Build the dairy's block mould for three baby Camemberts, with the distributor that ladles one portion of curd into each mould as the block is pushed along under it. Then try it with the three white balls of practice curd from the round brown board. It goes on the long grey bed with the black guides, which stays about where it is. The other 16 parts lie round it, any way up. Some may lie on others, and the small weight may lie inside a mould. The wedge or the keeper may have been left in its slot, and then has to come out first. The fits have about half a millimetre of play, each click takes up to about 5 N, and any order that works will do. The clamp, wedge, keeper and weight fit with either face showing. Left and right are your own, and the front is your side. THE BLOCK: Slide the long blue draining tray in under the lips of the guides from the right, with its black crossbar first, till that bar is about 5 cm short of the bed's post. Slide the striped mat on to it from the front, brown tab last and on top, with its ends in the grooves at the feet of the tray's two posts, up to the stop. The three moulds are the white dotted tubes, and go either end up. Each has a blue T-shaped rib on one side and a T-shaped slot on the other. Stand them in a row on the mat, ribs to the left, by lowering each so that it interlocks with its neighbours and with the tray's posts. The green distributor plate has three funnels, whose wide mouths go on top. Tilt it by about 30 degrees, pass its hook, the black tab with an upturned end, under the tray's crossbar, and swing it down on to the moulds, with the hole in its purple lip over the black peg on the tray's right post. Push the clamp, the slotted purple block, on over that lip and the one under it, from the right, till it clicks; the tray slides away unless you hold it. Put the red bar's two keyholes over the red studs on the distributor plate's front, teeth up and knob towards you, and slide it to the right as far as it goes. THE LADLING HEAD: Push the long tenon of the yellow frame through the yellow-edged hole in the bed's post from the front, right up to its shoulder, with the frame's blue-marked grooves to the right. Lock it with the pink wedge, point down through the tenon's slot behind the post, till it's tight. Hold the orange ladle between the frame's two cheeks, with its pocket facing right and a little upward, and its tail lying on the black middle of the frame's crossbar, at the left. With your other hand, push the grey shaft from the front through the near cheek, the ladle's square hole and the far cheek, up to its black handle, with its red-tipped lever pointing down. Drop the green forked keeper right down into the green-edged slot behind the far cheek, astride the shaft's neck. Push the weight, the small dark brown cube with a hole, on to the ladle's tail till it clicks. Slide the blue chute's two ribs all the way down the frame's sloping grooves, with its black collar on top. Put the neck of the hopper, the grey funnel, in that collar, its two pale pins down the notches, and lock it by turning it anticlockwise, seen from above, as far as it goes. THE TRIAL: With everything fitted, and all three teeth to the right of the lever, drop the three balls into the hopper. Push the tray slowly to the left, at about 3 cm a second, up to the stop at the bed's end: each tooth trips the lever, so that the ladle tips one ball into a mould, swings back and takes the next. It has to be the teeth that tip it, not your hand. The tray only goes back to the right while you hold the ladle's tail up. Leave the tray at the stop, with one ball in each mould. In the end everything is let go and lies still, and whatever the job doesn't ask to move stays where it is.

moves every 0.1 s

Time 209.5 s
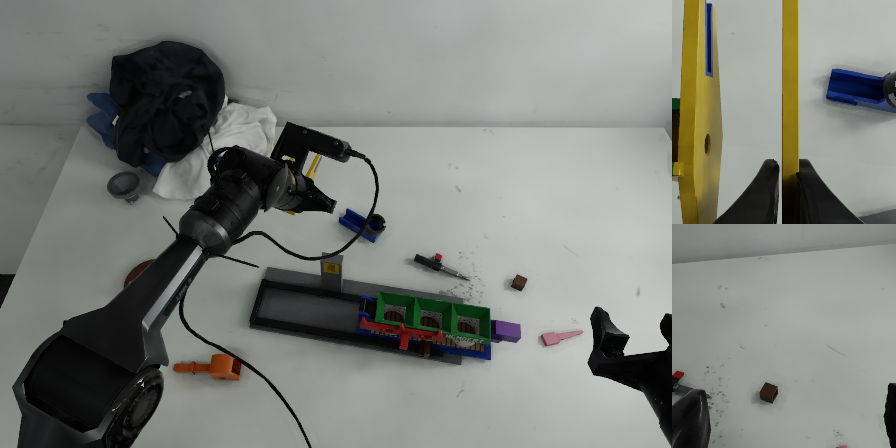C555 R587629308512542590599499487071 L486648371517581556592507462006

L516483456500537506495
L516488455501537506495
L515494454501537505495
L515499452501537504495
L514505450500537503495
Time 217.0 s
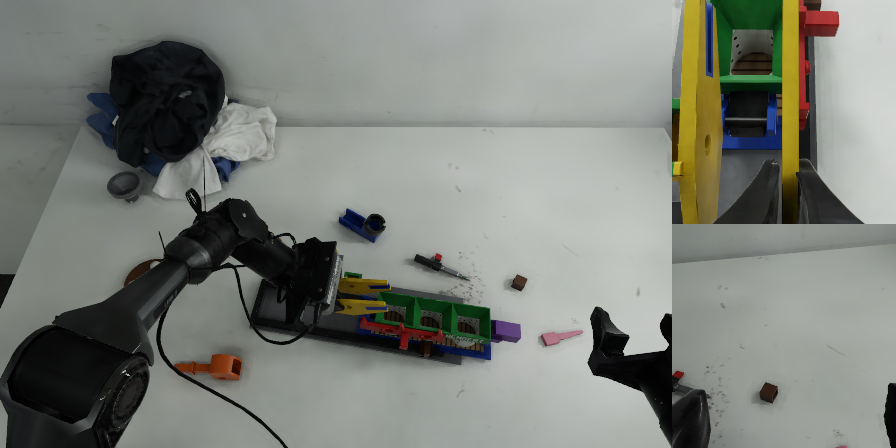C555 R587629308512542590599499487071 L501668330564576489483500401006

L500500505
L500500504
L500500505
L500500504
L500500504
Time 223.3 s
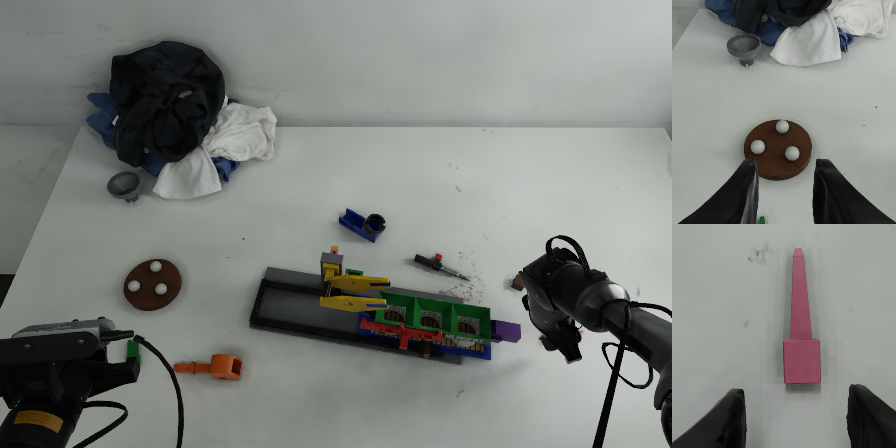C555 R588682326533594507522500402040 L426633309488544589599503512023

R502499500 L499494501505499500500
R502499500 L499494501504500501500
R502499500 L500495501504501501500
R502499500 L501494501504501501500
L500495501503501501500
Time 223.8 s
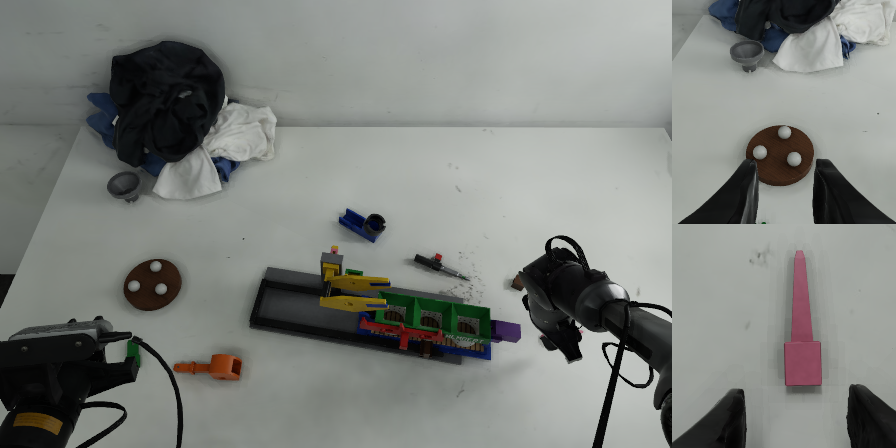C555 R588682326534594507522500402040 L426632309487541590599503512023

L500497501
hold
hold
hold
hold
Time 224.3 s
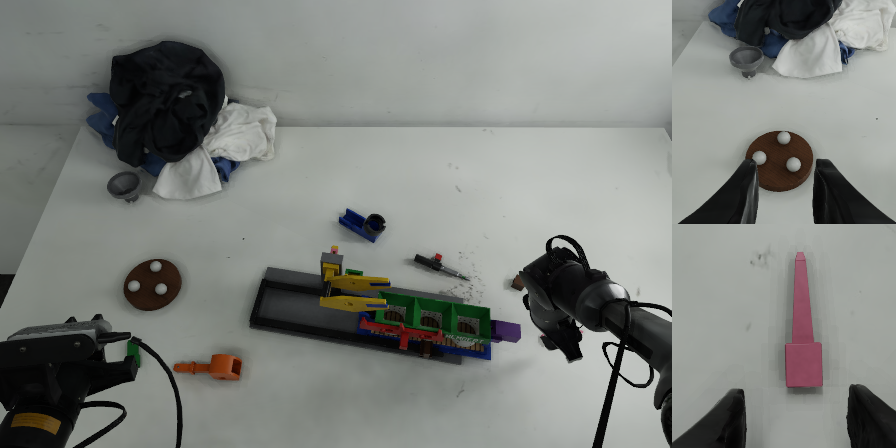C555 R588682326534594507522500402040 L426631309487540591599503512023

R500503498
R499505497
R499508497501501500500
R498511496
R500514496
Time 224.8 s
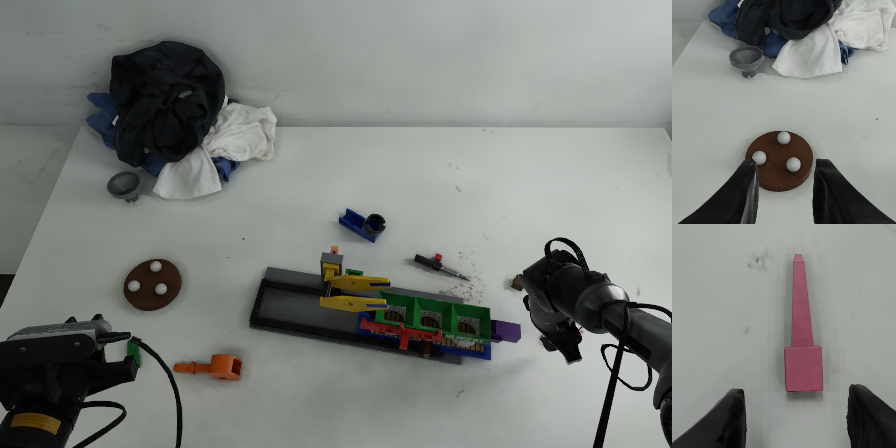C555 R588683326534594508520501402040 L426631309487540591599503512023

R502516497
R503516497
R504516498
R504516498
R504517498
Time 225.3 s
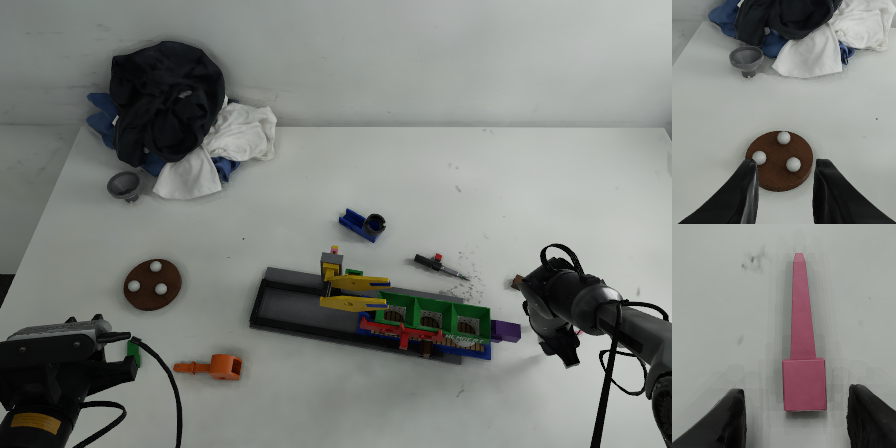C555 R590688326534594508521501402040 L426631309487540591599503512023

R503515498
R502513497
R501510497
R501507497
R500506496
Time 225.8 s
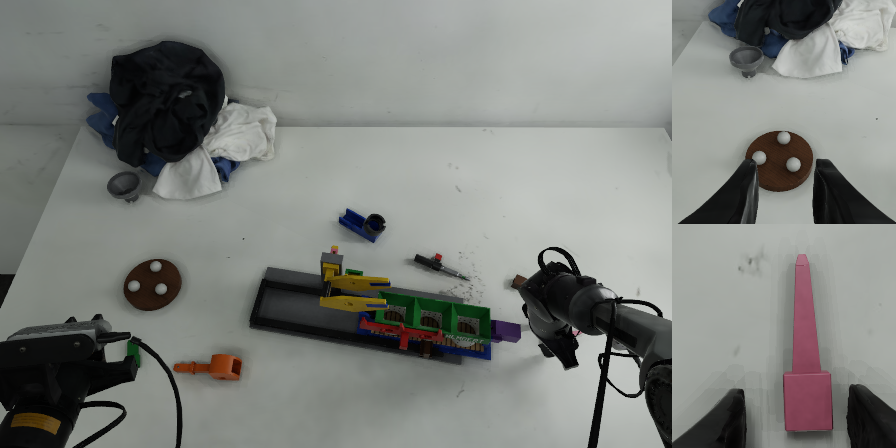C555 R591691327534594509521501402040 L426631309487540591599503512023

R500505496
R499505496499500500469
R499504496499500500469
R499503496499501500483
R499503497499500500491
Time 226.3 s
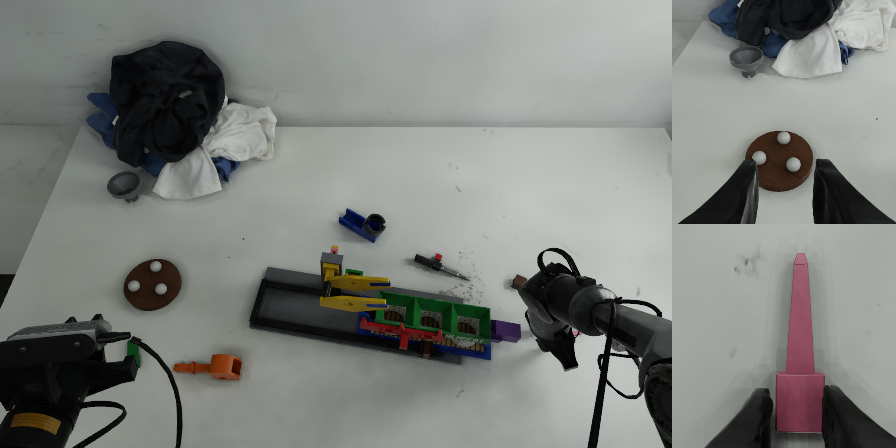C555 R591692326534594508520501402019 L426631309487540591599503512023

R499502497499500500491
R499502497499500500491
R499502498
R499502498
R499502498
R500502498
R500502498
R500502498
R499502498
R499502498
R500492499
R501482501501500500490
R500470501
R498459504502501501490
R484450520508502507490
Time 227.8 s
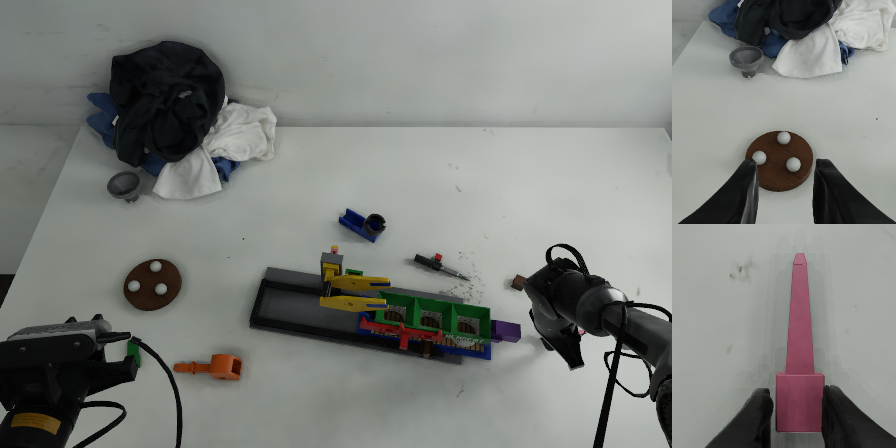C555 R590686326534594507519501402019 L426631309487540591599503512023

R469446534514503514490
R454447542517504521490
R446448543516504525490
R436455538511502529490
R429461532508501531490
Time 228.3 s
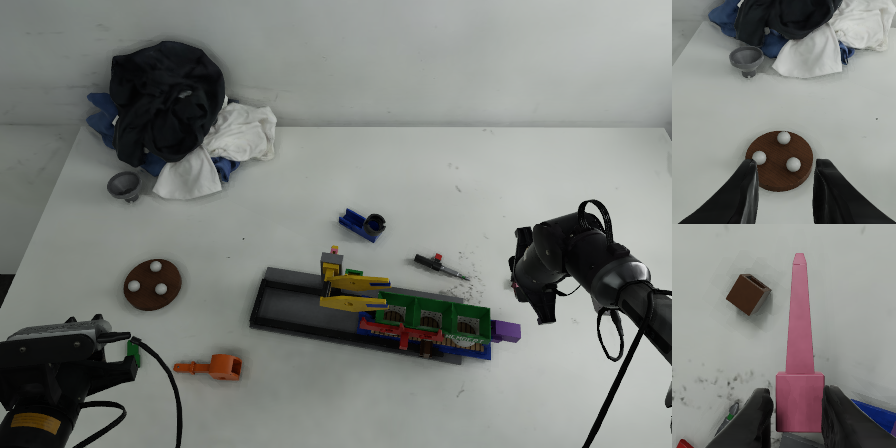C555 R572670340506597523508522403019 L426631309487540591599503512023

R424467525504499533490
R422472519501498534490
R422471516500496535490
R423468515500495535490
R424462514500495535490
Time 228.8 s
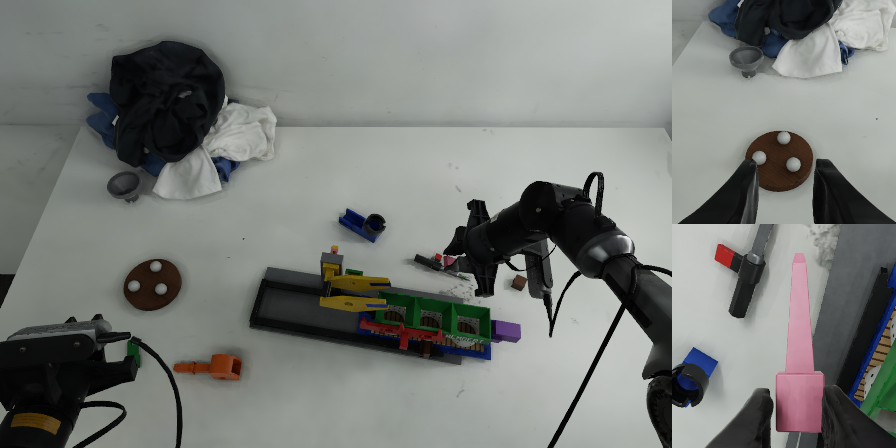C555 R546663347467592522498523403019 L426631309487540591599503512023

R426458513501495535490
R430452512501495535490
R432449512502494535490
R437448511502495535490
R441448509501495536490
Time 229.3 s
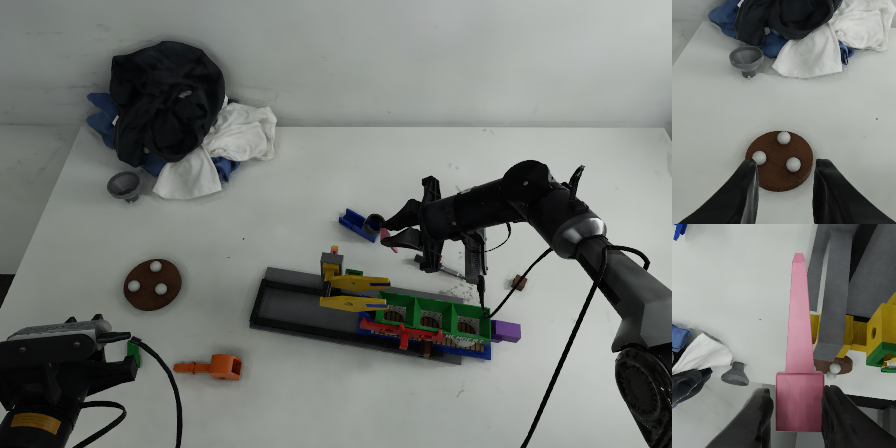C555 R517651352426565518491517402019 L426631309487540591599503512023

R449457507498497534490
R456466505495498533490
R466479505494499527490
R474488504493500523490
R482497503494500517490
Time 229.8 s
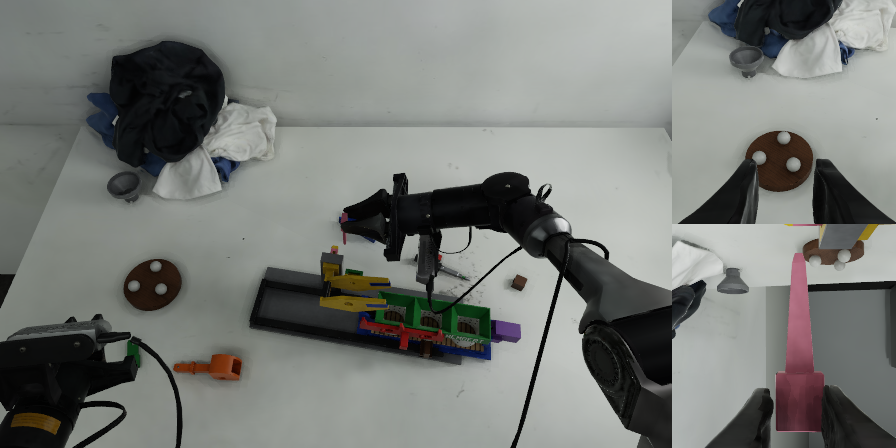C555 R504647355409538515485503401019 L426631309487540591599503512023

R486501502495500514490
R490501501498499509490
R493500500501499507490
R495494499503499505490
R496489498503498504490
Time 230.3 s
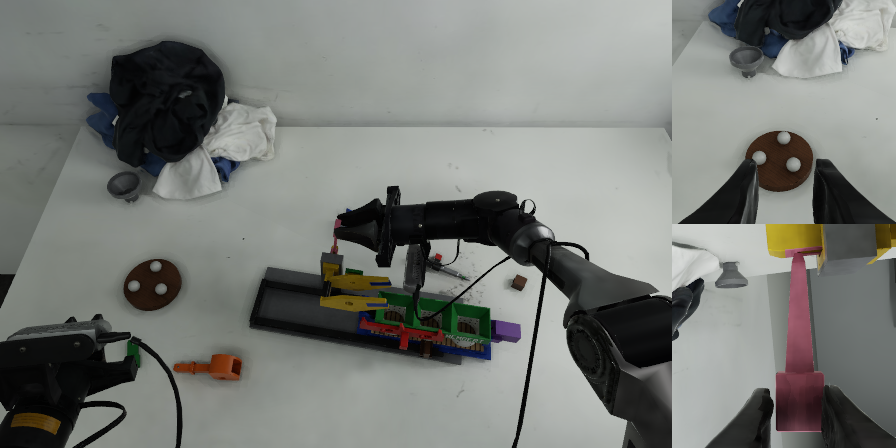C555 R501652356406530515483494402019 L426631309487540591599503512023

R497489498503498503490
R497489498503498502490
R497489498503498502490
R497489498502498502490
R497489499502498502490
R497490499502499502490
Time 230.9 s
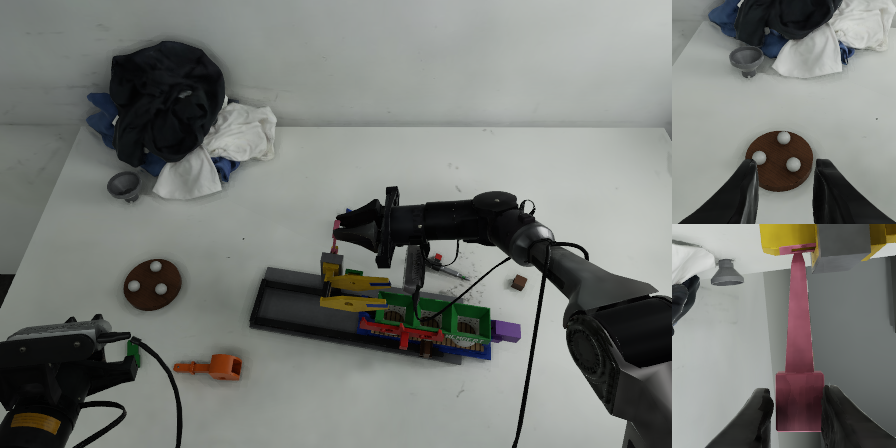C555 R501652355405529514484495401019 L426631309487540591599503512023

R498491501
R499493501
R500494501
R500496501
R500497501
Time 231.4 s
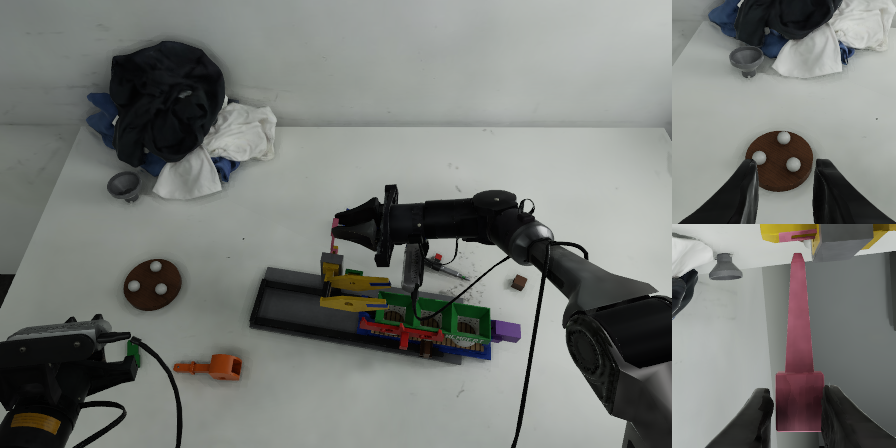C555 R500651355405528514484495401019 L426631309487540591599503512023

R500497500
R500498500
hold
hold
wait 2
R501501497499501497490
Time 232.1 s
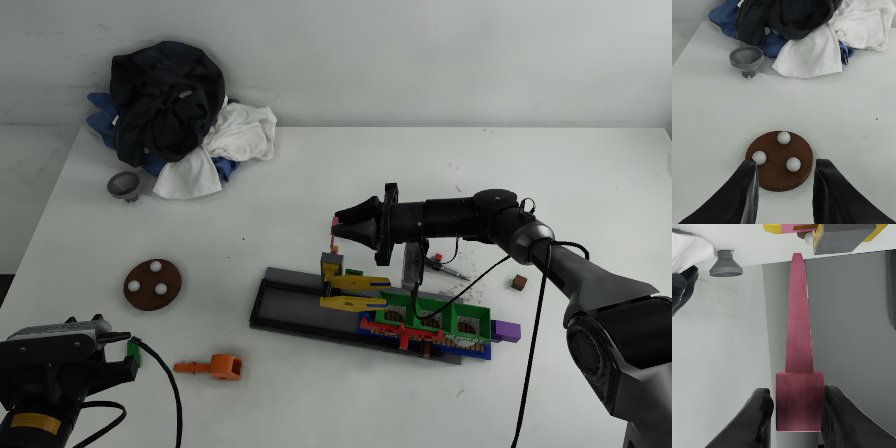C555 R500650355405527514484496401019 L426631309487540591599503512023

R501503494498502493490
R501504495498502494490
R502509498497502495490
R502513500497502497490
R503513501497502497490
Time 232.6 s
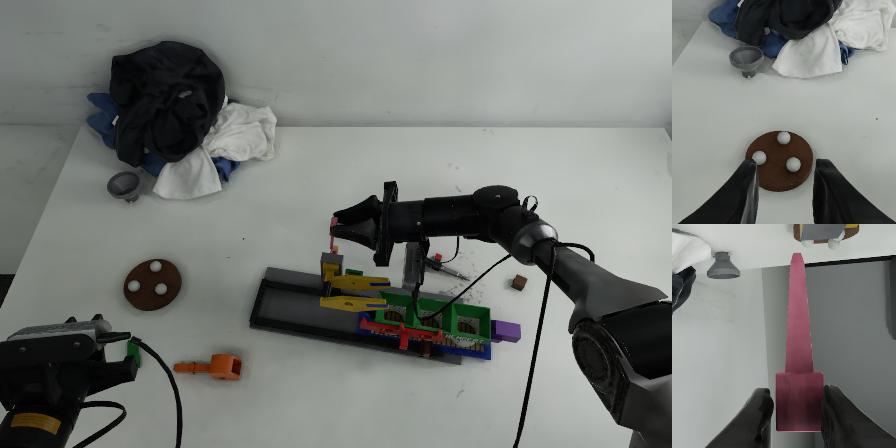C555 R500648354406530514485497401019 L426631309487540591599503512023

R503513502497502497490
R502512502498502497490
R502512502498502498490
R502512502497502498490
R502511501497502498490
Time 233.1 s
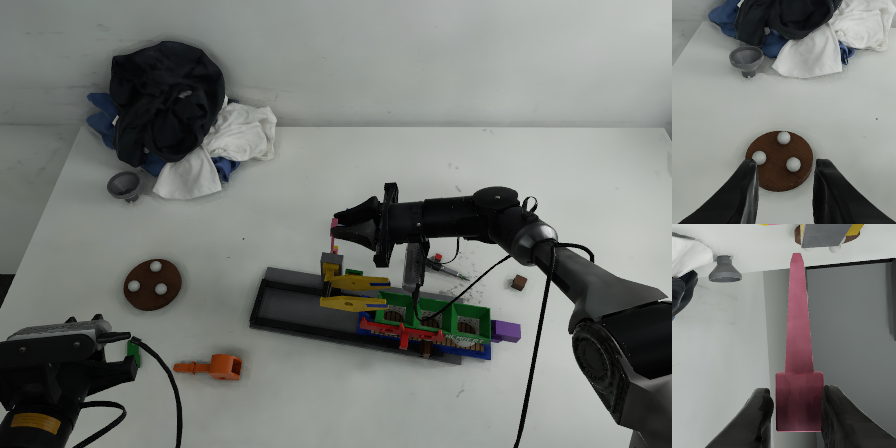C555 R500649354406531515484497401019 L426631309487540591599503512023

R502510501498502498490
R501508501
R500505500
R500503500
hold
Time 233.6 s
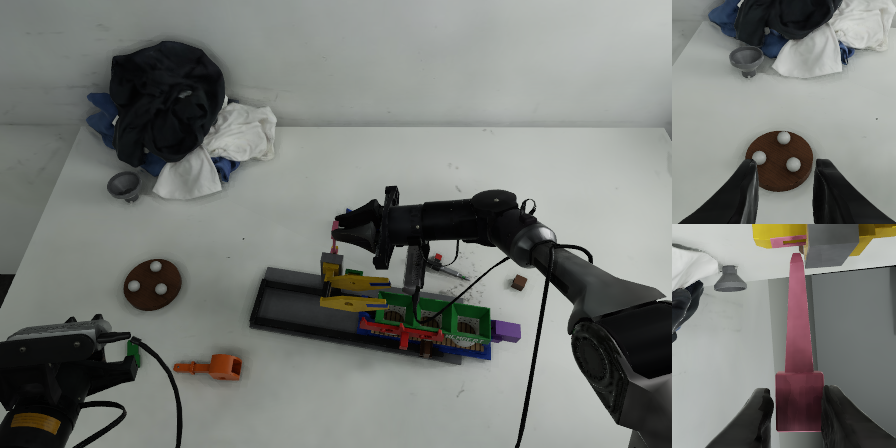C555 R500651354407533516482496402019 L426631309487540591599503512023

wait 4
R501499499
hold
R501499499499500500490
R500498499
R500497499
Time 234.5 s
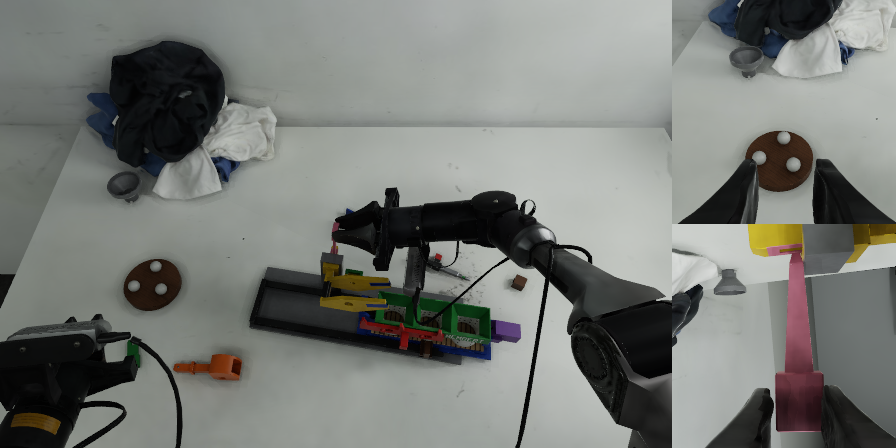C555 R500652354407533515482495402019 L426631309487540591599503512023

R500496499
R500498499
R500500499
R500501499
R500501499
R500502500
R500502500
R500503500
R499504500
R499504500
R500505500
R500507500
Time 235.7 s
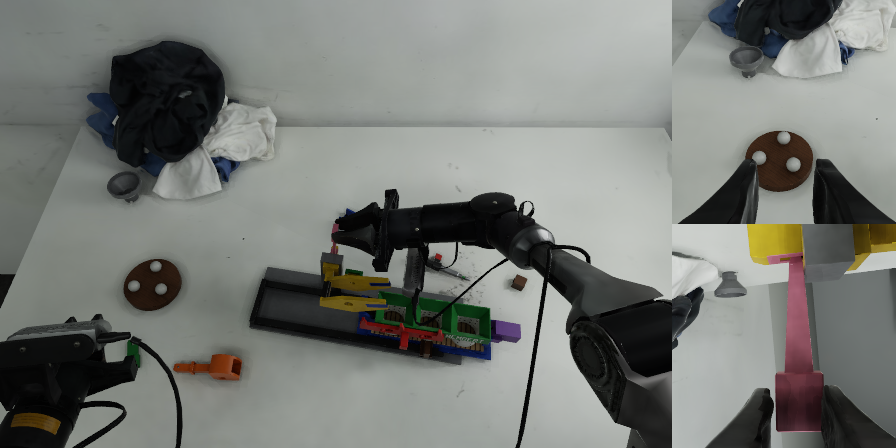C555 R500653354407533515482495402019 L426631309487540591599503512023

R500508500
R499510500
R499511500
R500511500
R500510500
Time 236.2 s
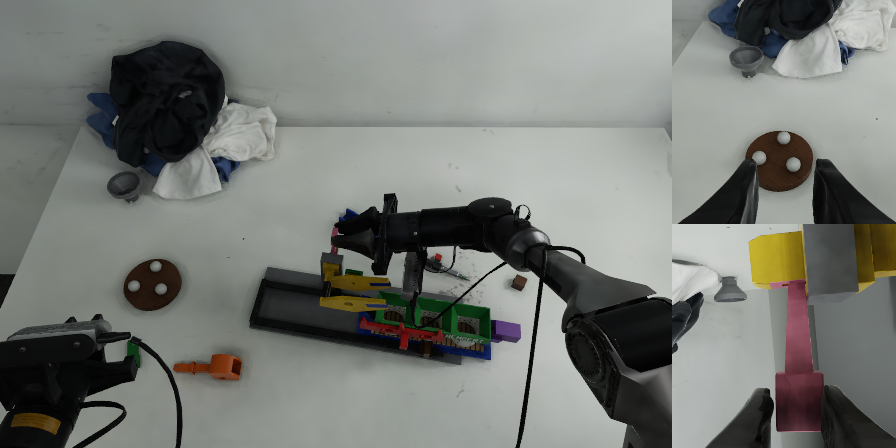C555 R500655354407533515482495402019 L426631309487540591599503512023

R500509500
R500509500
R500507500
R500505500
R500503500
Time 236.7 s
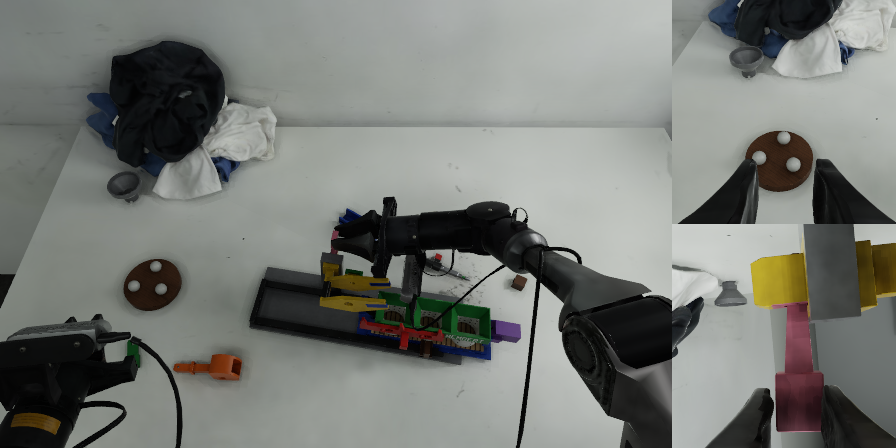C555 R500658354407533515482495402019 L426631309487540591599503512023

R500503500
R500502500
hold
hold
hold
hold
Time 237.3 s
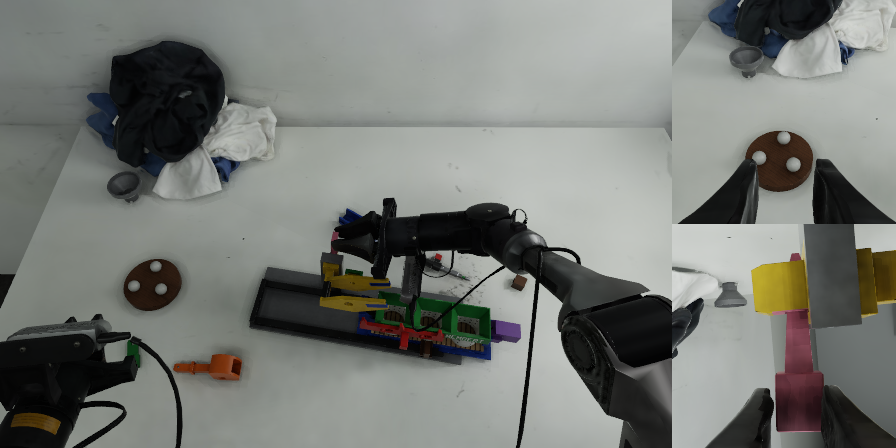C555 R500658354407533515482495402019 L426631309487540591599503512023

R500500500500500500514
R500500500500500500514
R500500500500500500510
hold
hold
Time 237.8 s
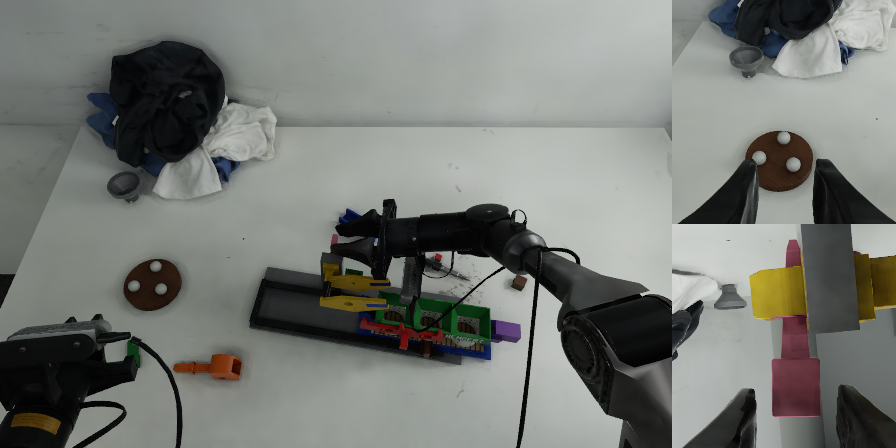C555 R500659354407533515482494402031 L426631309487540591599503512023

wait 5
R508496498
R517493497
R515488487503496496500
R512483478506491493500
R502479469512486488500
R496479465515483484500
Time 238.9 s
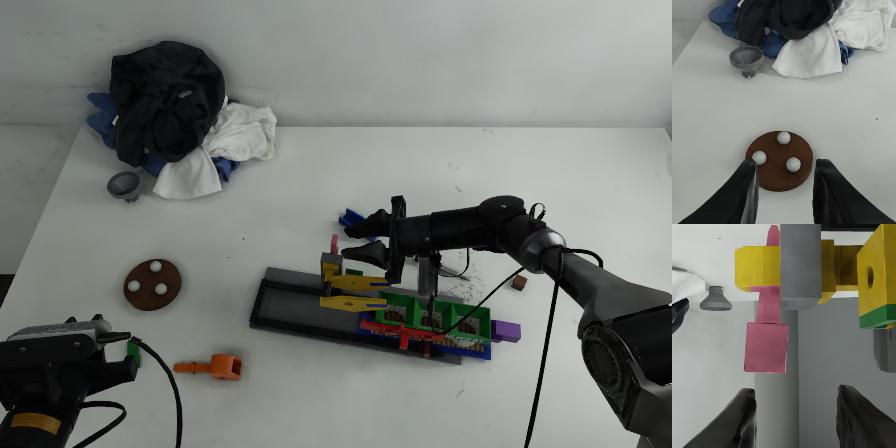C555 R504654348409541511491505401031 L426631309487540591599503512023

R495481467518482481500
R493482471520482479500
R495485481522484478500
R498487489523485478500
R500491499523487477468
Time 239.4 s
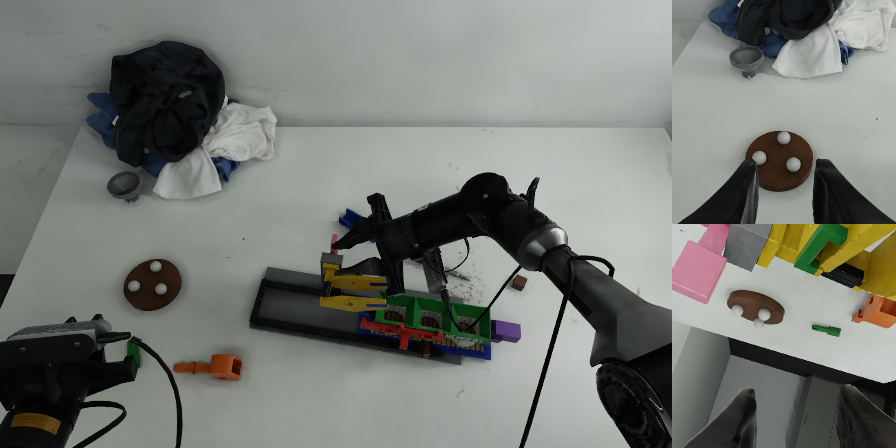C555 R501649339423563503521530407024 L426631309487540591599503512023

R501493506524488477468
R501494514525490477482
R501495520525491476500
R500498526525493477500
R500502531524494477500
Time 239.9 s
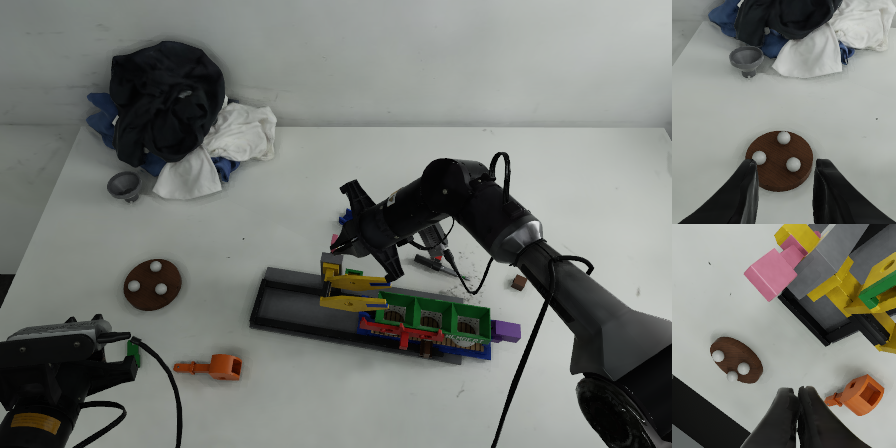C555 R501647344445582516548546425000 L426631309487540591599503512023

R499504532521496480500
R498503531519497483500
R497503527516498487500
R497504523513499490500
R497506518510499493500
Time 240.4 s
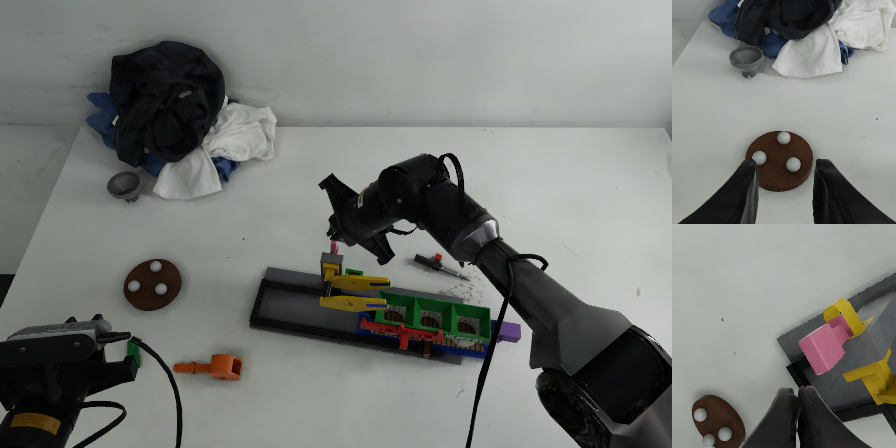C555 R500650352461587529562548438000 L426631309487540591599503512023

R498508513507500496500
R498505509505500499500
R499501507504500500500
R500501504
R500500503
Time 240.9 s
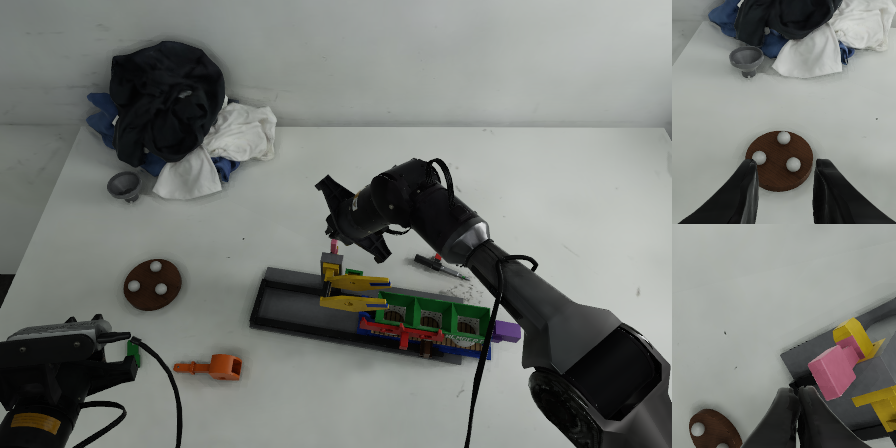C555 R499652355463587533563549440000 L426631309487540591599503512023

R500500503
R500499503
R500499503
hold
hold
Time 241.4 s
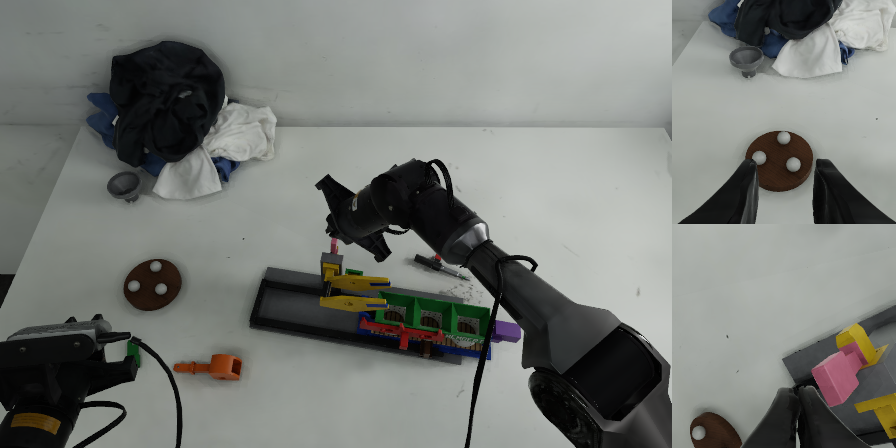C555 R499652355464587534564550441000 L426631309487540591599503512023

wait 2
R500502500
R500504500
R500506500
R500506500
R500506500
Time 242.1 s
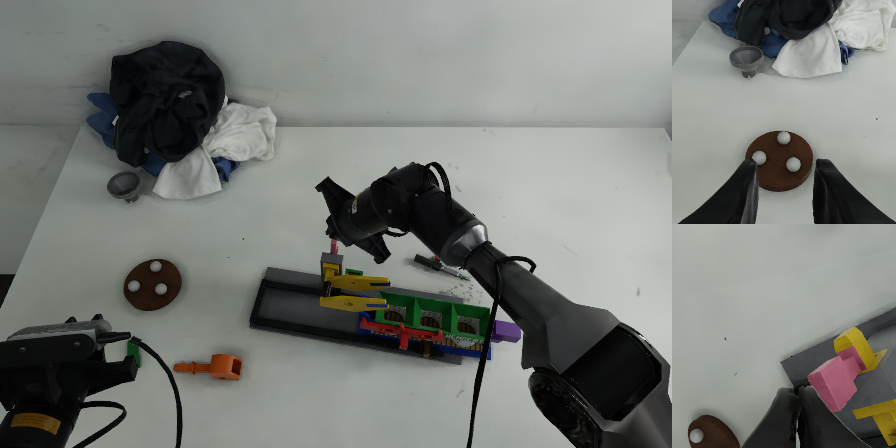C555 R499654355464587535564550441000 L426631309487540591599503512023

R499506499
R499506499
R499506499
R500506500
R500506500499500500500
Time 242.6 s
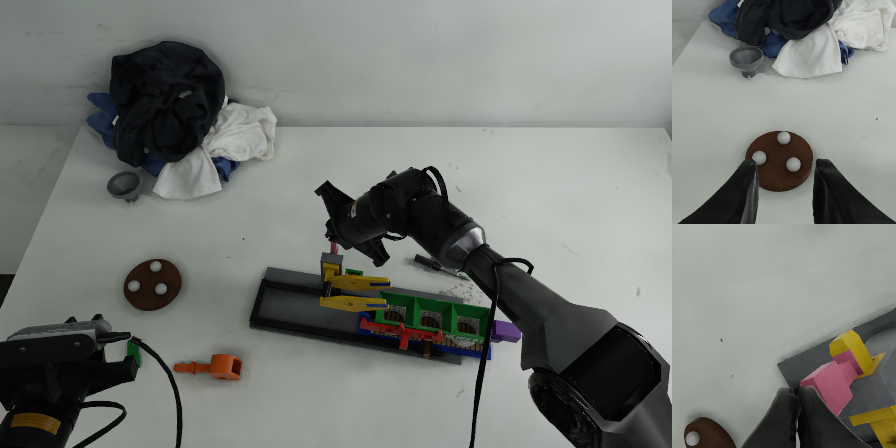C555 R499656355464586535564550442000 L426631309487540591599503512023

R501509498498500499500
R503512496496500498500
R504515494495500497500
R505517493494500496500
R506519491493500496500
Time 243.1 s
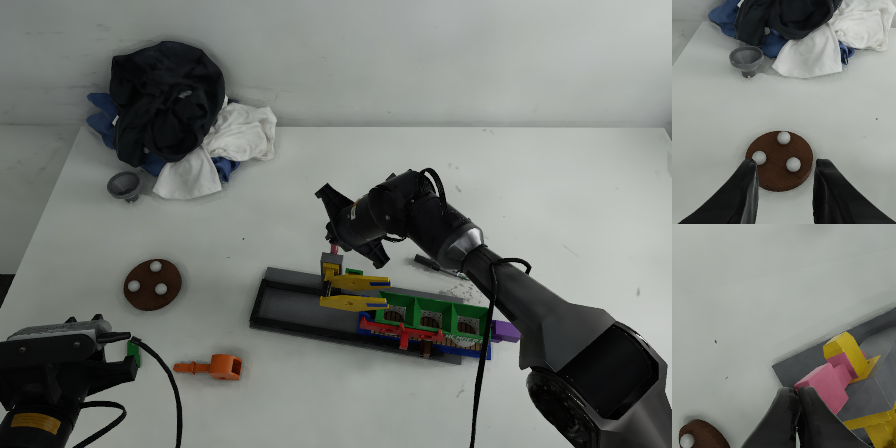C555 R499657355464587534564549441000 L426631309487540591599503512023

R507522490492500495500
R508524489492500494500
R508525488491500494500
R508524489492500495500
R508524489492500495500
R505516493494500497500
R502509496497500499500
R501503499499501500500
R499498500500501501500
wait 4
R502492500
R504484501500500499500
R512481497501494497500
R520481492501489495500
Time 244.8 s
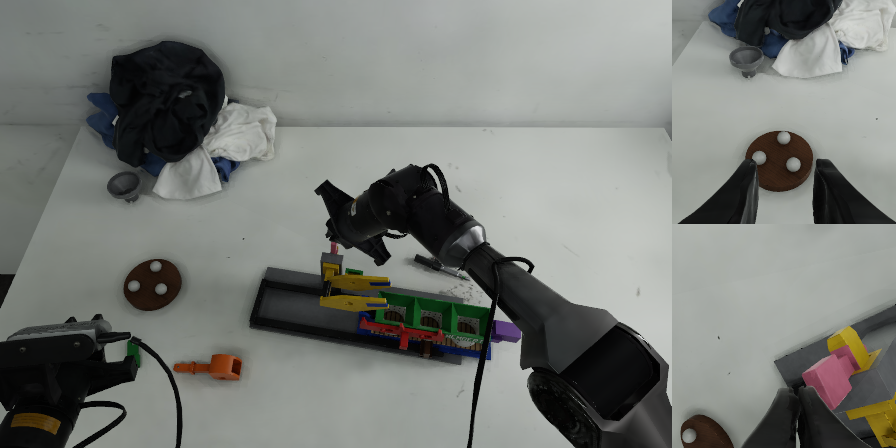C555 R500654355464587533567549443000 L426631309487540591599503512023

R530489489503480493500
R538497488503474492500
R539507490504469492523
R536512493505467493523
R532516496505467494516
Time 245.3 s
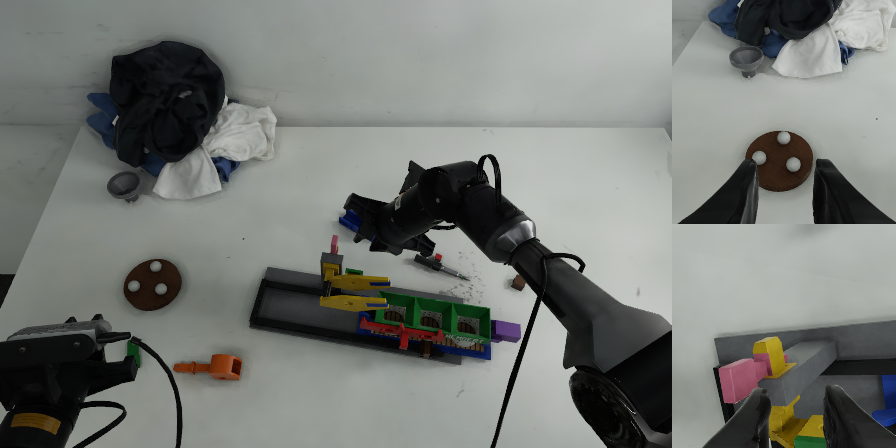C555 R513655352462589525586544475021 L426631309487540591599503512023

R530517498506467496500
R529517499507467497500
R528518499508467499500
R527517500509468500500
R526518500510468501500
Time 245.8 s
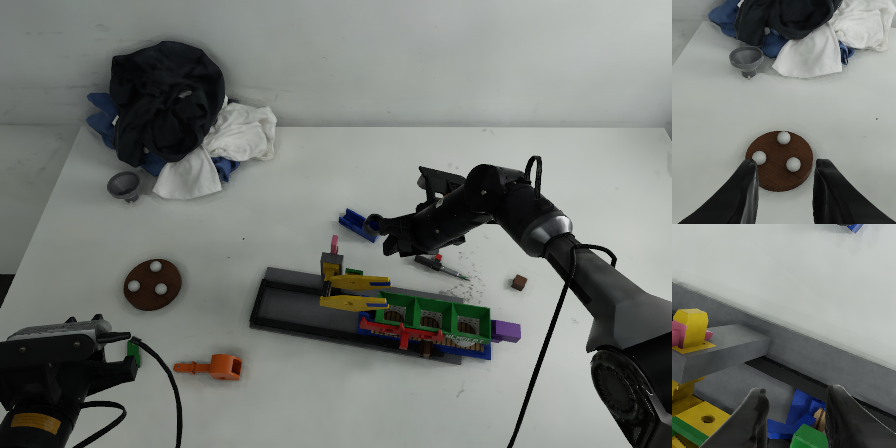C555 R524662352456588516589541519022 L426631309487540591599503512023

R526518501511469502500
R525518501512469503500
R525518502514471504500
R525517504515472505500
R525518509517473505500
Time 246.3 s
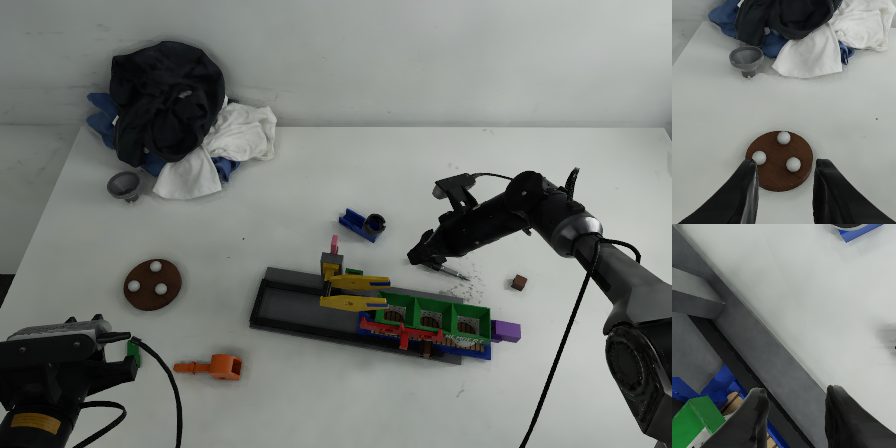C555 R535669354446583513572536560022 L426631309487540591599503512023

R525519513519474506500
R524521518519477505500
R522521521518480505500
R517519522515485504500
R513514523513489503500
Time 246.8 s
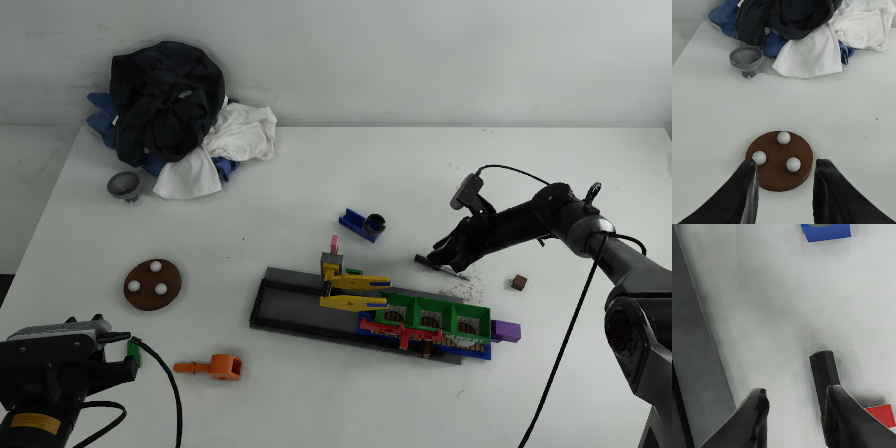C555 R544680361439577516550523583022 L426631309487540591599503512023

R504509517509493503500
R497507512506495503500
R496503507504498502500
R498499506503499502500
R499497505
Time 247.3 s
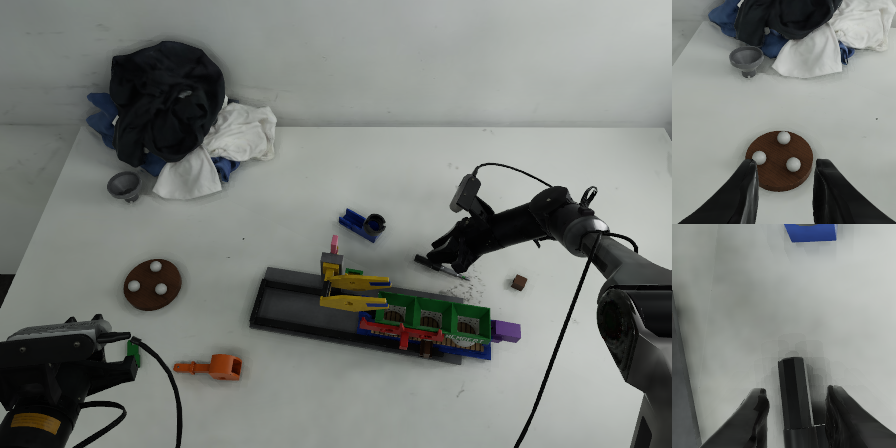C555 R544683364437576517546518587022 L426631309487540591599503512023

R498497503
R498496503
R498496503
R499497503
R499498502
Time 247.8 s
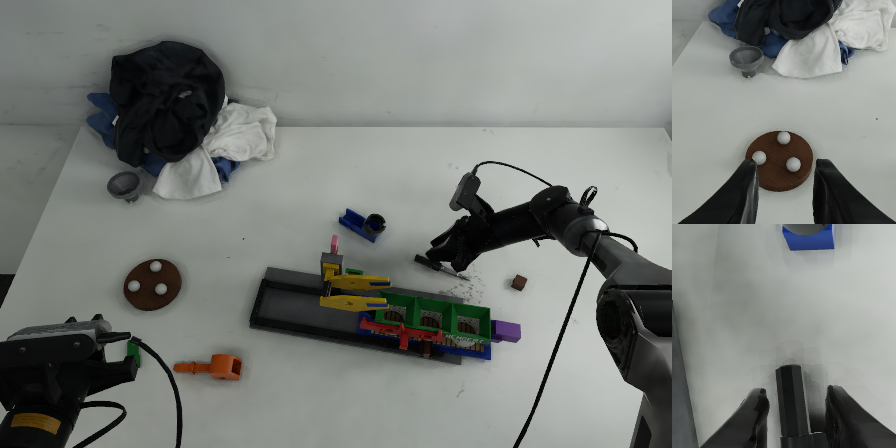C555 R544683365436575518545518587022 L426631309487540591599503512023

hold
hold
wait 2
R499502496499496501500
R498505494499491501500
R494509496500492501500
